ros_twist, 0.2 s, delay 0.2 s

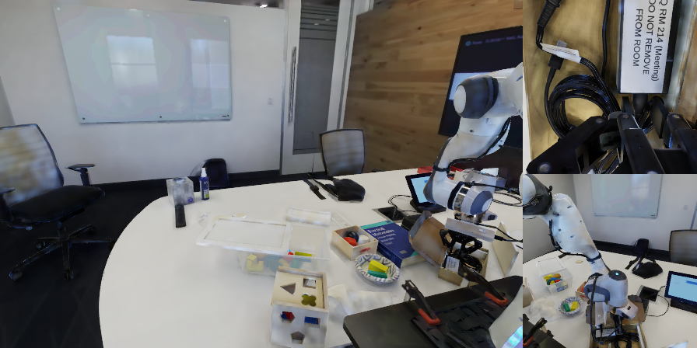R 405 -373 37, 0 0 -100, 83 56 0, 23. Camera -164 604 670, 90 -28 -35, -29 -96 2

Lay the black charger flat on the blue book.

twist: {linear: {x: 0.000, y: 0.000, z: 0.000}, angular: {x: 0.00, y: 0.00, z: 0.00}}
gripper: {position: 0.022}
